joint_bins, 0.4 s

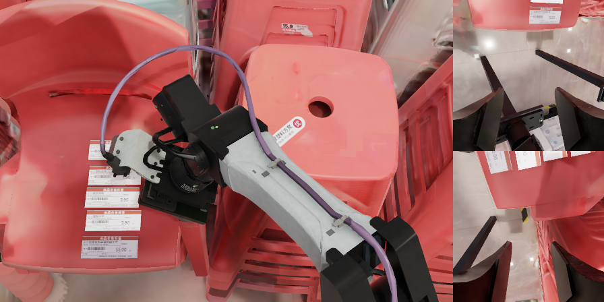R joints 34 114 94 -52 -17 -43, 341 9 123, 8 40 -91, 98 -18 1, 48. L joints 28 74 66 -69 32 18, 229 280 206, 42 -38 -82, 0 -91 42, 61. Camera 2 -1 928, 47 -6 -88, -3 -100 6

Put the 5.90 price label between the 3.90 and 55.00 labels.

109 112 111 125 126 124 136 128 128 128 128 128 128 181
